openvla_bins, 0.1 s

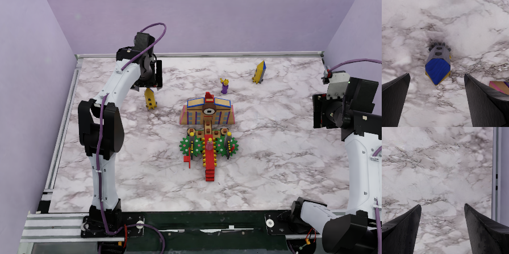R 419 -32 851, 11 -26 96, 99 -10 -14, 56. L -165 -153 1038, -3 2 100, 100 -3 3, 69. Camera 944, 0 -50 -87

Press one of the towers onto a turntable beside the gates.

128 128 128 128 128 128 166 128 130 132 128 128 128 207
